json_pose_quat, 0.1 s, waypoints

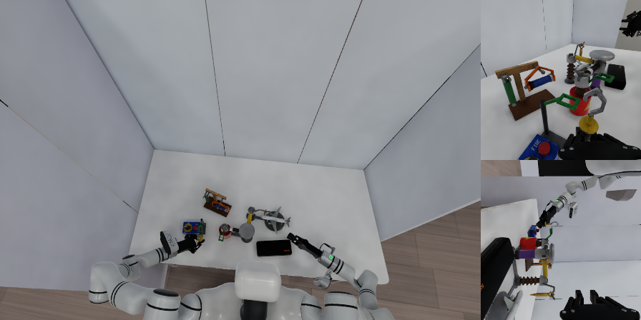R 262 -172 200, 53 85 2, 0 -2 100, 19. L 272 218 65, 41 -72 -55, -87 -50 0, 14. Camera 27 21 1349, 46 1 -89, 1 -100 -1
{"right": {"position": [0.262, -0.172, 0.200], "rotation": [0.193, 0.199, 0.671, 0.687], "gripper": 0.019}, "left": {"position": [0.272, 0.218, 0.065], "rotation": [0.236, 0.762, -0.443, 0.409], "gripper": 0.014}}

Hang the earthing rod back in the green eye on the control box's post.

{"right": {"position": [0.262, -0.173, 0.200], "rotation": [0.192, 0.200, 0.675, 0.684], "gripper": 0.018}, "left": {"position": [0.274, 0.218, 0.064], "rotation": [0.239, 0.759, -0.449, 0.407], "gripper": 0.000}}
